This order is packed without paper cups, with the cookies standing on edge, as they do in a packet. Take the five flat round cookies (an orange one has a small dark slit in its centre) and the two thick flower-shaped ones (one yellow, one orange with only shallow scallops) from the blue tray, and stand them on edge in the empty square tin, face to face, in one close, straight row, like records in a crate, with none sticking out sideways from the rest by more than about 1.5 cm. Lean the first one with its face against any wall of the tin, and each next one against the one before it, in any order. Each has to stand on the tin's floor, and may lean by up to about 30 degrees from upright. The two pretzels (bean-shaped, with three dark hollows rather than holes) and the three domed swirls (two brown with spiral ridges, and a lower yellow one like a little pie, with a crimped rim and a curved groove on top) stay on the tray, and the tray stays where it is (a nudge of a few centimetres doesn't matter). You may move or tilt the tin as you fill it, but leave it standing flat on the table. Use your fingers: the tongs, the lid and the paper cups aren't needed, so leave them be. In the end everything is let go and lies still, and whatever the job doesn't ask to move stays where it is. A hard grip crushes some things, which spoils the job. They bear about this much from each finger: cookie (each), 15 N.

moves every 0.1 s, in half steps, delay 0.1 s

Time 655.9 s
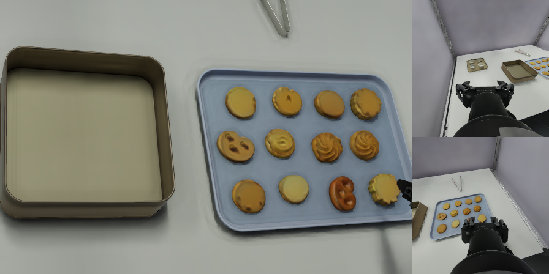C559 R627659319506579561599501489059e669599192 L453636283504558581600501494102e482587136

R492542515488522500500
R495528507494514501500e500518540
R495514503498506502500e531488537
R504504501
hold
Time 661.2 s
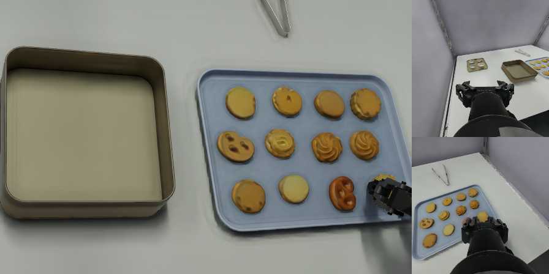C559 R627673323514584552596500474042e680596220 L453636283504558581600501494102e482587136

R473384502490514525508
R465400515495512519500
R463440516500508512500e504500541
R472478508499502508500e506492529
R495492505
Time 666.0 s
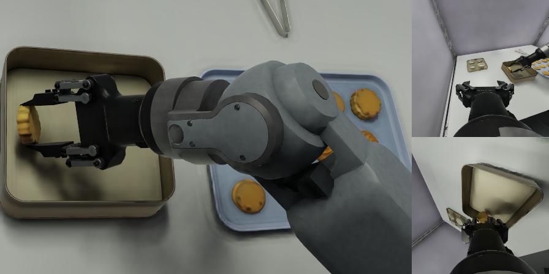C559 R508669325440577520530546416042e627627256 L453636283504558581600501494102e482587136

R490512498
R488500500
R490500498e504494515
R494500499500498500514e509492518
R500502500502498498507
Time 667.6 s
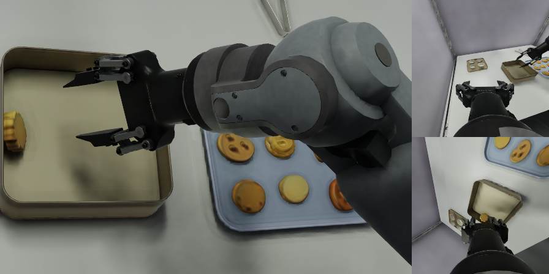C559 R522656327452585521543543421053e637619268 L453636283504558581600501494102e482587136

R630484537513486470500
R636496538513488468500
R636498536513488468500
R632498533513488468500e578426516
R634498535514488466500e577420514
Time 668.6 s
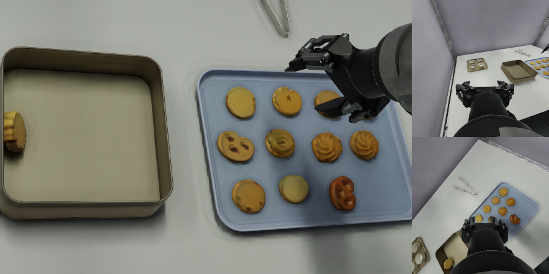C559 R589654344499593535579523443058e671589272 L453636283504558581600501494102e482587136

R634498533513488468500
R625524530513490468500
R611550526511490469500
R574574508504492474500
R542578501503494478500
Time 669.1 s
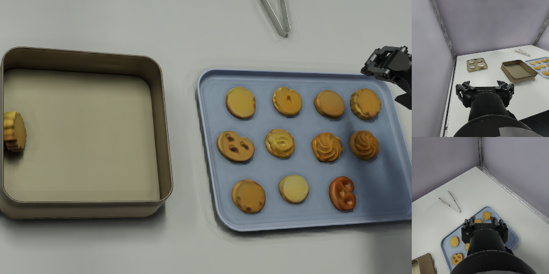C559 R619659353520586547588506453058e680580266 L453636283504558581600501494102e482587136

R509558495502494488500
R501534492499498494500
R502510498
R500506498
hold
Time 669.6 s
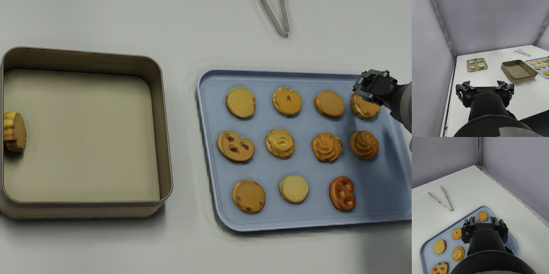C559 R622668353525583549590499456058e679583267 L453636283504558581600501494102e482587136

hold
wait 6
R503510507
R506522511
R508532511
R507538509
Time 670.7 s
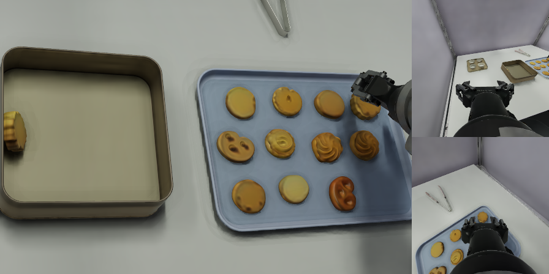C559 R623671354525583549590499455058e678584267 L453636283504558581600501494102e482587136

R503528505
R502516502
R500504502500500500495
R498502502500500500495
R498500502500500500495
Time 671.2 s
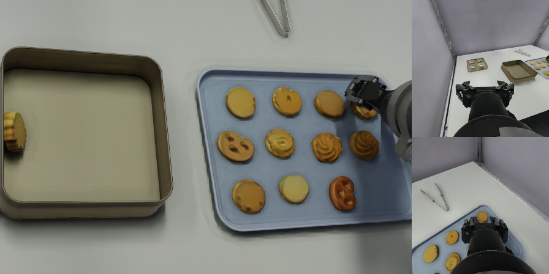C559 R624676355526583549590499456056e677586267 L453636283504558581600501494102e482587136

R500500500500500500495
R500500500500500500495
R500500500500500500495
R500500500500500500495
R500500500500500500495
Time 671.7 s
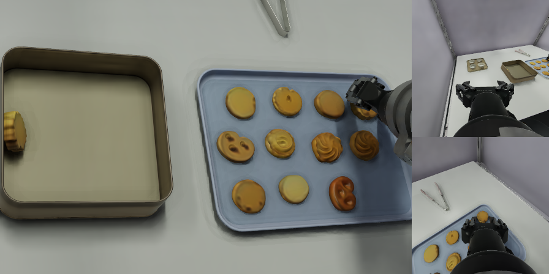C559 R623676355526583549590498456048e677586267 L453636283504558581600501494102e482587136

R500500500500500500495
R500500500500500500495
R500500500500500500495
R500500500
hold
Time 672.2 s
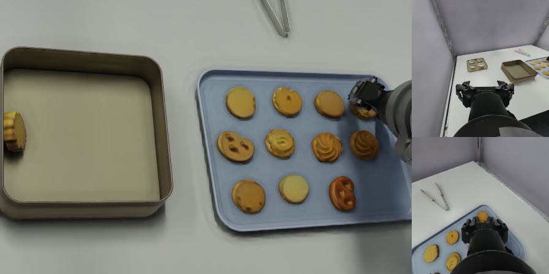C559 R623676355526583549590498456042e677585267 L453636283504558581600501494102e482587136

R500500502
R500476500500500502495
R500454500499500504508
R486408502498504516500
R470378499494510527500
R461396506496508524500
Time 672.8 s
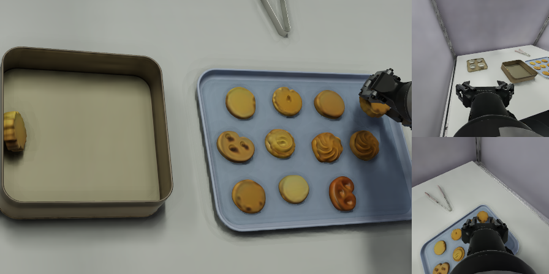C559 R622666352521587544588503453041e679582266 L453636283504558581600501494102e482587136

R459438504500504514500
R472480496499500506500
R486490502
R497494504
R497494504
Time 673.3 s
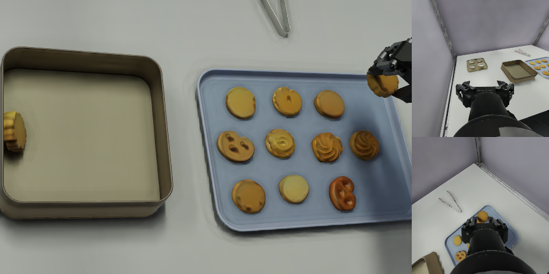C559 R616655352514589542586510450041e681579267 L453636283504558581600501494102e482587136

R498494502
R498496502
R498496502
hold
hold
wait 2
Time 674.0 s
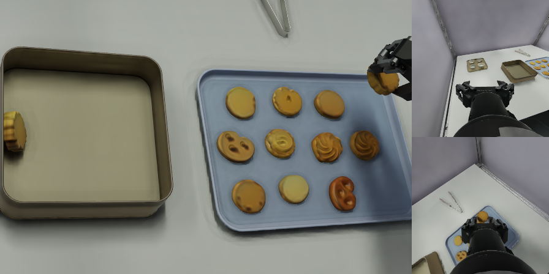C559 R616655353514589543586510450041e680579267 L453636283504558581600501494102e482587136

R485500496497502506500
R467500491496504510500
R426498482495508519500
R389498470490510527500
R370498465489510533500
R370498465489510533500
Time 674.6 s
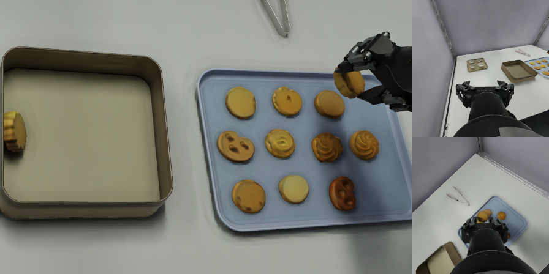C559 R600654348502593537580520444041e676583271 L453636283504558581600501494102e482587136

R372498464489512533500e461530526
R368498463486512534500e459530526
R370498465489510533500
R371500468489510533500
R372502464487512532500
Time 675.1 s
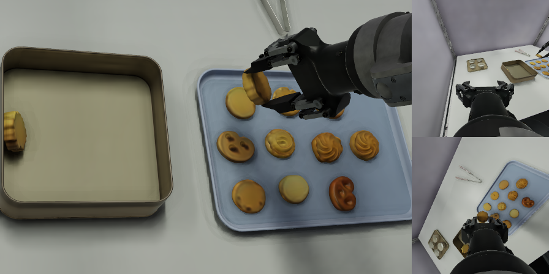C559 R567653339478593528566536433041e665593276 L453636283504558581600501494102e482587136

R374502466487512532500
R372500464486512534500
R374502464487514532500
R376512466487512532500
R378520467487510532500e415588446
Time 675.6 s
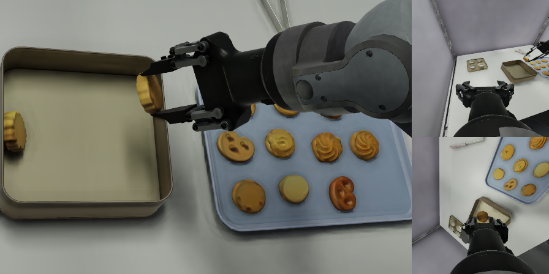C559 R534652331454586522546545423041e651606275 L453636283504558581600501494102e482587136

R407532475488510524500e423582437
R423538476486510522500
R461530492492506511500
R483522495495504505500
R494508499e487514482
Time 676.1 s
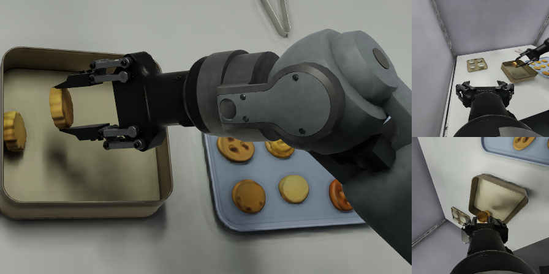C559 R515657326440578519533546417041e638620266 L453636283504558581600501494102e482587136

R498506498e490512484
R500504498
R500504500
R500506498
R500506498
R500504498
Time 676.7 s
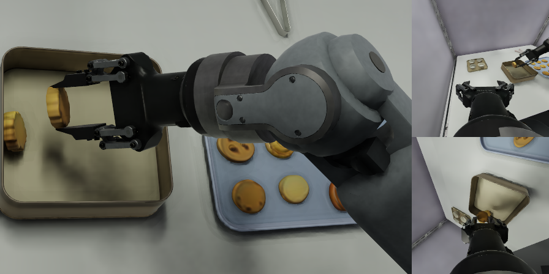C559 R515658326440577520531546417041e636621264 L453636283504558581600501494102e482587136

hold
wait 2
R498514500
R494526499
R490546496
R485558496
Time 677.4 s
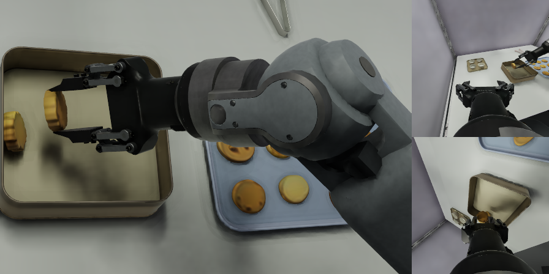C559 R514661327439577520531546417041e636622263 L453636283504558581600501494102e482587136

R483556493
R479546493
R483524495
R488510496
R492502501
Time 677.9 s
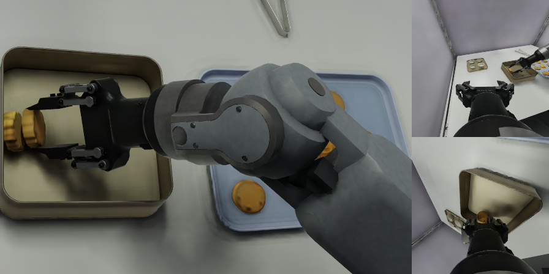C559 R510671326440577519531545417041e632624261 L453636283504558581600501494102e482587136

R492502499
R494500499500500500514
R498500502500500500508
hold
hold
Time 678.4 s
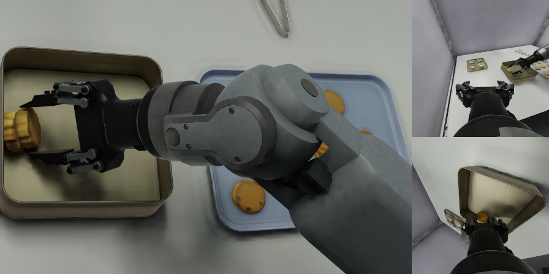C559 R509672325440577519531545416050e631624261 L453636283504558581600501494102e482587136

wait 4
R508484501
R516470502
R543434509508494487500
R567406515514488476500
R587406526519482471509
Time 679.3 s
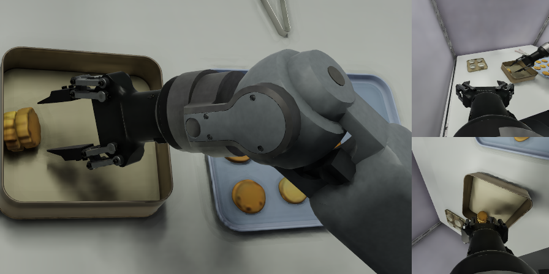C559 R515665326445581519537544418050e635621265 L453636283504558581600501494102e482587136

R605432527519480469509
R624466534517482466507e567440539
R628484534518482464500
R630496535518482464500
R629498532518482464500
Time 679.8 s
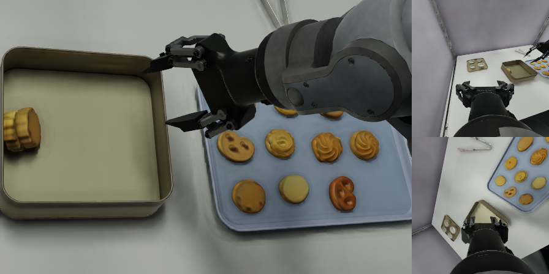C559 R544654333466591524562541433058e650606276 L453636283504558581600501494102e482587136

R632498533518484464500e574430508
R630498533518482464500e572426503
R634496535518482464500
R630498533515482466500
R631500531516482464500
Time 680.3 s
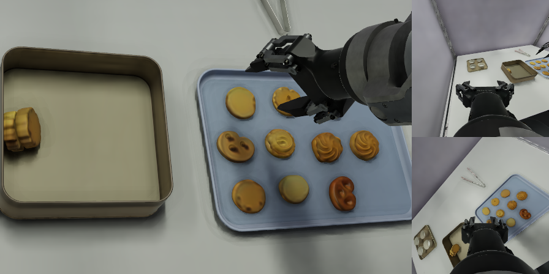C559 R576654342491593535583527451058e667591276 L453636283504558581600501494102e482587136

R631500531518484464500
R618524525515484466500
R608550523514484466500
R569572509511486471500
R539578498508490477500
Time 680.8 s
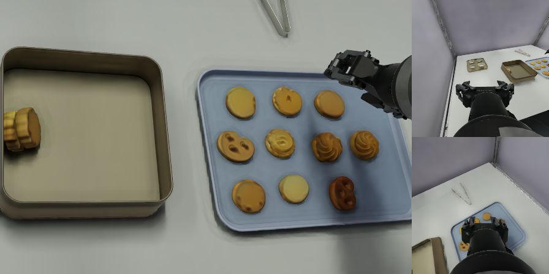C559 R605659350512586550594506467058e677583270 L453636283504558581600501494102e482587136

R509556491502494488500
R501532492499498494500
R502508500
R500506498
R502502498
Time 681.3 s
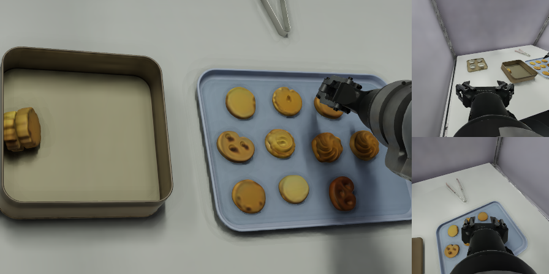C559 R608668350517583553596499471058e676586269 L453636283504558581600501494102e482587136

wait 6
R501512506
R504522515
R506534515
R506538513
R503530505
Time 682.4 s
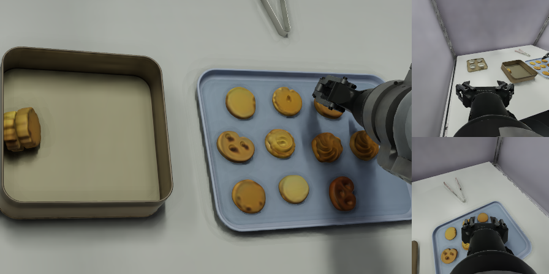C559 R608672352517583553596499471058e675587270 L453636283504558581600501494102e482587136

R502516502
R500506502500500502495
R500504500500500502495
R502502500500500500495
R502500500500500500495
